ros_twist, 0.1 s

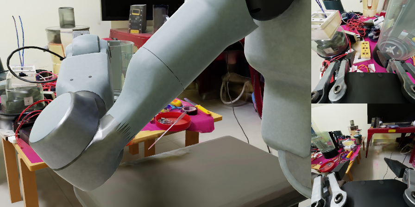R 418 -338 208, 93 24 -30, 25 -97 0, 101. L 614 285 119, 85 -16 -50, -19 -98 -1, 65. Camera -410 625 398, 82 -50 -29, -52 -85 0

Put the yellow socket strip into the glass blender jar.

right_twist: {linear: {x: 0.000, y: 0.000, z: 0.000}, angular: {x: 0.00, y: 0.00, z: 0.00}}
right_gripper: {position: 0.101}
left_twist: {linear: {x: 0.018, y: -0.017, z: -0.044}, angular: {x: -0.02, y: 0.10, z: 0.00}}
left_gripper: {position: 0.064}
